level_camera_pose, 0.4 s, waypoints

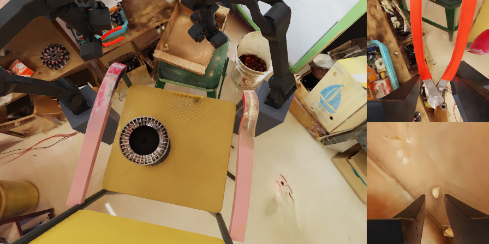R 119 812 578, 19 98 -2, -53 12 84, 22. L -274 625 444, 15 97 18, 16 15 -98, 35. Camera 903, 0 97 25, 100 0 0
R530703395519598498447512584022 L431656361515597518516515402035

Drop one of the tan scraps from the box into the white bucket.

R530706394519598498447512584017 L431656361515597518516515402000
